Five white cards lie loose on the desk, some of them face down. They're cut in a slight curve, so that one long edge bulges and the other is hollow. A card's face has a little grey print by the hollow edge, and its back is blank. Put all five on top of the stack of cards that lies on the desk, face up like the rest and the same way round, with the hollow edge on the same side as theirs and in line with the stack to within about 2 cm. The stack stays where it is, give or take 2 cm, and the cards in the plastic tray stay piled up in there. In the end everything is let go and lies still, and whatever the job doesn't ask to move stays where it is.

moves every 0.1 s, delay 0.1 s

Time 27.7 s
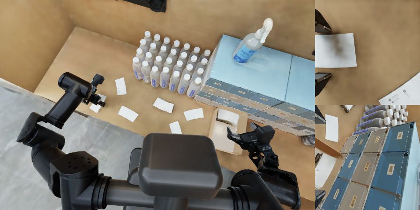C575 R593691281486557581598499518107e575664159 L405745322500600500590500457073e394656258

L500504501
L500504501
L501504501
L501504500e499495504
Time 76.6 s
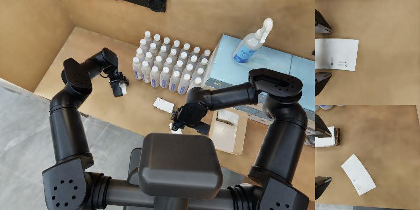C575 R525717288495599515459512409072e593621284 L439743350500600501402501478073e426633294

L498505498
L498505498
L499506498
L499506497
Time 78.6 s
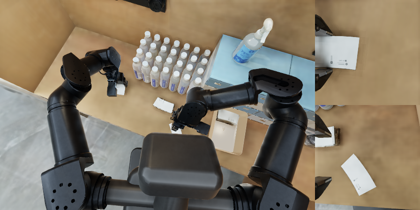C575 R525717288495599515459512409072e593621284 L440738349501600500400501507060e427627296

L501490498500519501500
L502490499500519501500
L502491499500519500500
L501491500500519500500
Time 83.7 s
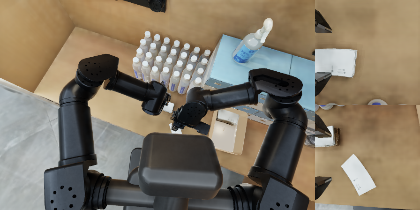C575 R525717288495599515459512409072e593621284 L501728311506600503541495591072e439619299

L461467480504500493500
L459468479504500493500
L459468479504500492500
L459468478504500492500
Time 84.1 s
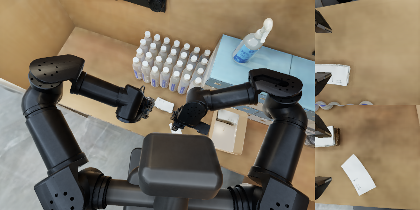C575 R525717288495599515459512409072e593621284 L483713301517598509540485590072e413609290

L467474483503499494500
L476480486502499496500
L488489493
L496496497
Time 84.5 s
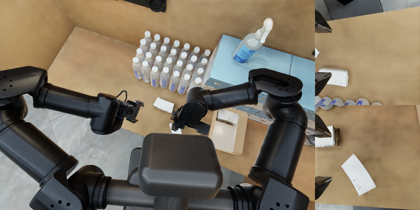C575 R525717288495599515459512409072e593621284 L473705296523596512538479590072e397605278

hold
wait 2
R498502499499503501500e500503500
R492509495498510504500e504513497
R487518492496519507500e508528492
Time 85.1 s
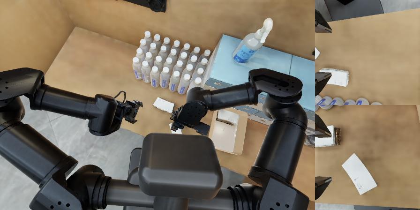C575 R523717288493599515456511411072e594623283 L473705296523596513538479590072e396604277

R487526487494527508500e512539487
R492532484492534506500e514545481
R502537481490537502500e515547477
R512540478489537498500e515545473
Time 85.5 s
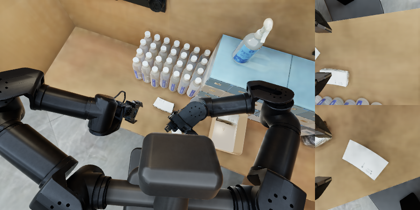C575 R519727285490599512424500436072e598636278 L473705296523596512538479590072e396604277

R519538476489533495500e513538473
R520531476490526494500e511529477
R515520482493516496500e507518484
R506509490496507499500e504508492
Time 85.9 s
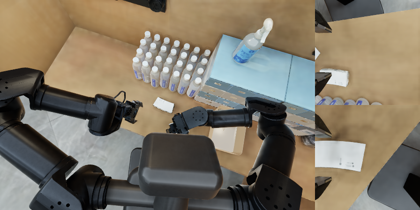C575 R526739277499600502404500472072e602649270 L473705296523596512538479590072e396604277

R502503497
hold
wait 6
R500503500
R501508500501501500500
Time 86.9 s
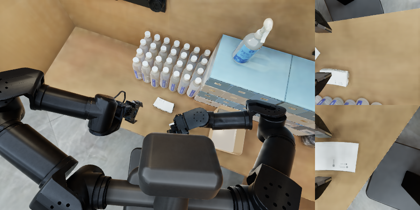C575 R527741276500600500403500476072e603651268 L473705296523596512538479590072e396604277

R501510500
R501509497500501499500
R500507498
R500505498
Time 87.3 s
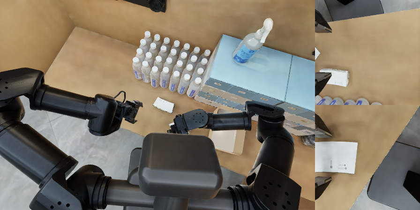C575 R527744276500600500402500478072e603652267 L473705296523596512538479590072e396604277

R500505499
R500505499
R500504499
R500504499
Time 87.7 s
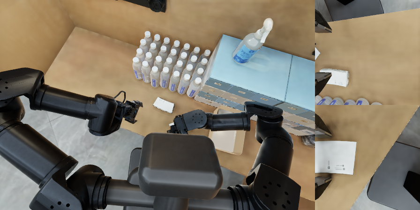C575 R527745276500600501402500478073e602652267 L473705296523596512538479590072e396604277

R500504499
R500504499
R501503499500499500493
R501502499500499500492
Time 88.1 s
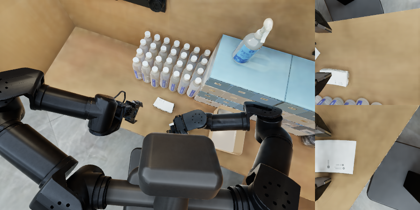C575 R527746276500600500402500478075e602653267 L473705296523596512538479590072e396604277

R501501499500500500486
R501498499500500500488
R500497498499500500484
R501495498499500500488
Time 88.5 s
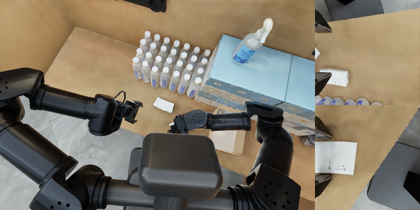C575 R527745276500600500402500478062e603652267 L473705296523596512538479590072e396604277

R500495498500499500492
R500496499501499500494
R500489500501500500494
R501484501500500500494
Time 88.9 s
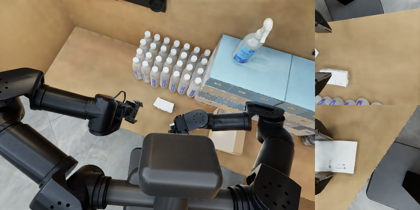C575 R528743275500600500402500478060e603652267 L473705296523596512538479590072e396604277

R495478511500507500504
R491476519500515500500
R488474523501518501500
R488475522501518501500
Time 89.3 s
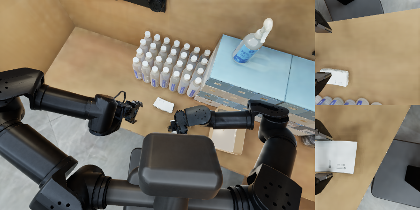C575 R525734281500600499400500496060e604650267 L473705296523596512538479590072e396604277

R488475521500518501500
R487475520499518501500
R487475520500518501500
R487476520500518501500
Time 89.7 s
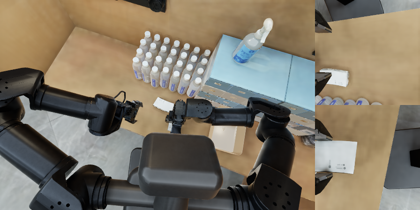C575 R522725289500600499402500520060e603650269 L473705296523596512538479590072e396604277

R487476519500518501500
R486475520500518501500
R486475519500518501500
R486475520500518501500
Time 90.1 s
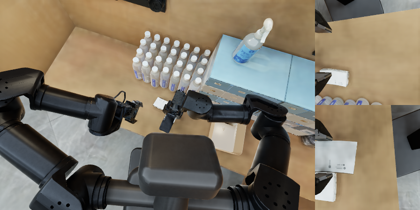C575 R518716297499600499411500546060e599650271 L473705296523596512538479590072e396604277

R489480516500514501500e488491512
R491484512500510501500e491489512
R496491508501505500500
R498498503
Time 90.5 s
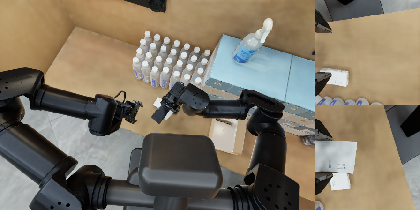C575 R514709303497600498422499562060e595648275 L473705296523596512538479590072e396604277

R500502500
R499504500
R500500500
R500500500
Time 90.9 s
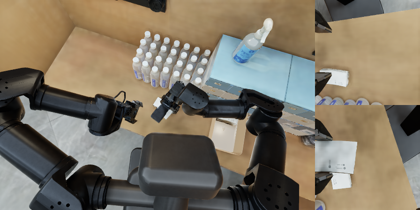C575 R514709304497600499422499563060e595648275 L473705296523596512538479590072e396604277

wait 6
R499500500500501501500e500500500
R494502501499503503500e498500501
R488503503498506506500e496501502
R483504506497509508500e494501503
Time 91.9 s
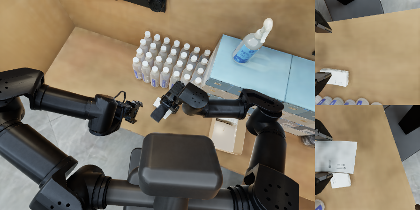C575 R513710304494600498424497565060e594648275 L473705296523596512538479590072e396604277

R479505509496512510500e492501504
R477506513496514511500e490501504
R476507517496517511500e489501505
R476508519496520511500e487501505
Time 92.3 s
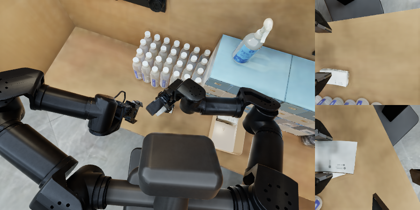C575 R504712307479598494438491578060e591648276 L473705296523596512538479590072e396604277

R478508521496523510500e486501505
R482510523496524508500e486500506
R487512524496525506500e485500506
R493514523496526504500e485500505
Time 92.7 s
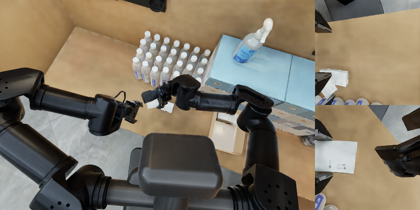C575 R496717316464593498468490594060e586649279 L473705296523596512538479590072e396604277

R498515520497526501500e484500505
R504517516497524498500e484500505
R507517511496522495500e483500505
R512517507496521493500e483500504
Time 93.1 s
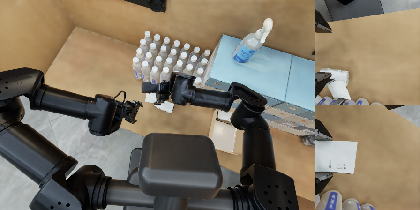C575 R496724322465593506504495600060e580649281 L473705296523596512538479590072e396604277

R513514501496519492500e484500504
R515513496496516491500e486500503
R514510493496513491500e486499503
R514507490496510491500e487499502
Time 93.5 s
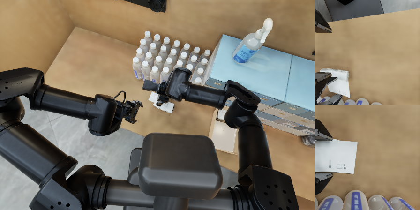C575 R503731321480598507531500595060e574649282 L473705296523596512538479590072e396604277

R513505490497508491500e488499502
R510503490497506492500e489499502
R508501491497504494500e491499501
R506500494498502495500e494500501
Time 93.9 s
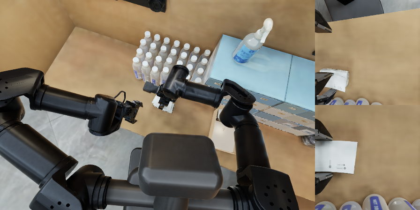C575 R507732317490599504539500592060e570648283 L473705296523596512538479590072e396604277

R504500497499501497500e496500500
R500500498e498500500
hold
hold
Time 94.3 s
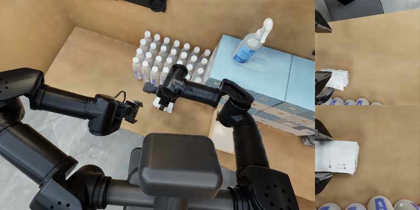C575 R508732316493600503540500592060e569648283 L473705296523596512538479590072e396604277

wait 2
R501504500
R501508499
R501508499
R500507498e499491504
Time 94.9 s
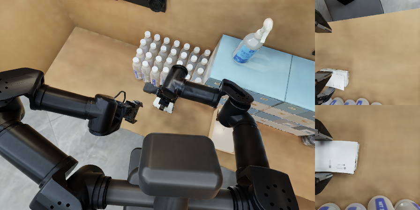C575 R509733316494600503540500591060e569648283 L473705296523596512538479590072e396604277

R500503499500500500514e499487506
R504500504501500498513
R502493503501500499511
R501489500
